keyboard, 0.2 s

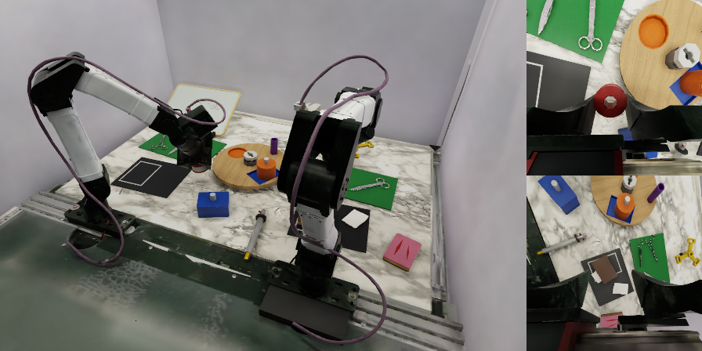R 138 492 710, -50 70 51, 59 -16 79, 88. L -201 607 882, 11 72 69, 99 -7 -9, 55. Camera 673, 0 59 80, 100 0 0

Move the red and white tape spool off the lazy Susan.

R> d3 f26 s1 k4 q6 l5 L> a4 f12 s1 j1 x41
